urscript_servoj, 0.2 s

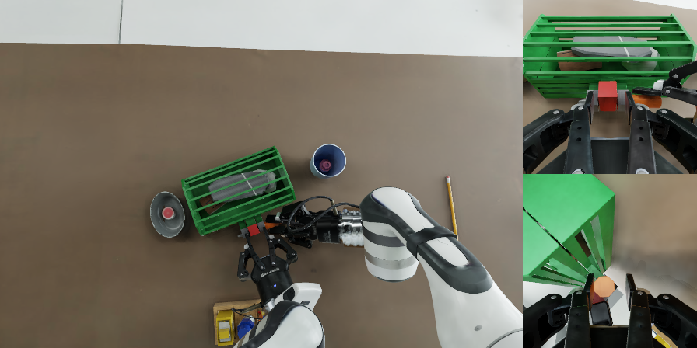R joints 13 16 6 -134 95 122 -17, 456 -47 42, 2 92 -39, -67 -27 -69, 37. L joints -42 18 -26 -122 77 113 -135, 429 -9 70, 77 30 -56, 36 -93 0, 39. Camera 449 0 875, 16 -2 -99, 2 -100 2
servoj([0.2201, 0.2865, 0.0978, -2.3412, 1.6606, 2.1250, -0.2886]) # right
rq_move(147) # right
servoj([-0.7291, 0.3138, -0.4536, -2.1366, 1.3360, 1.9721, -2.3625]) # left
rq_move(142) # left

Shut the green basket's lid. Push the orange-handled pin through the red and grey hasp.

servoj([0.2173, 0.2871, 0.0905, -2.3366, 1.6602, 2.1236, -0.2886]) # right
rq_move(150) # right
servoj([-0.7284, 0.3026, -0.4555, -2.1361, 1.3280, 1.9621, -2.3535]) # left
rq_move(139) # left
